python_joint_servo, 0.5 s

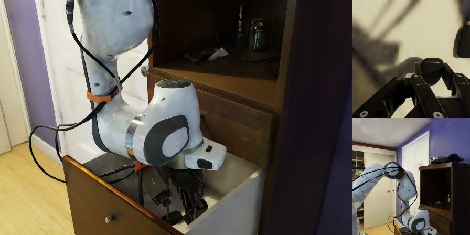R joints -13 36 -2 -133 -23 177 30, 507 -112 -78, 12 -8 -99, 35 94 -3, 32. Camera 28 -562 512, 61 65 -45, 73 -69 0
arm.servo_j([-0.225, 0.635, -0.033, -2.326, -0.399, 3.082, 0.529])
arm.gripper.move(0.032)

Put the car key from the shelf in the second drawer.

arm.servo_j([-0.173, 0.697, -0.078, -2.293, -0.403, 3.137, 0.554])
arm.gripper.move(0.000)
